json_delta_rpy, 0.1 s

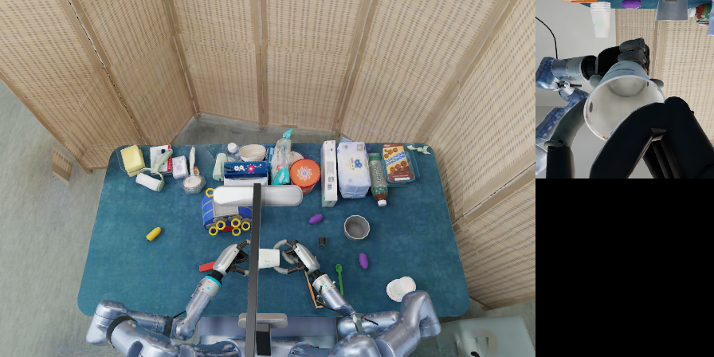R 310 -33 138, -4 100 0, 100 4 0, 56, tips -11 85 129, -21 135 146, -32 79 99, -43 85 79, -59 88 69. L 307 34 137, 3 -100 -1, 100 3 0, 64, tips 17 83 131, 32 142 145, 27 81 76, 46 85 70, 60 86 57. Camera 16 -24 1303, 45 2 -89, 3 -100 -1

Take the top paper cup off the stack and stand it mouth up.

{"right": {"position": {"x": 0.3, "y": -0.2, "z": 0.2}, "grip": 0.73, "thumb": {"thumb_x": -0.5, "thumb_y": -2.8, "thumb_z": 2.4}, "index": {"index_x": 0.6, "index_y": 4.0, "index_z": -0.2}}, "left": {"grip": 0.60}}
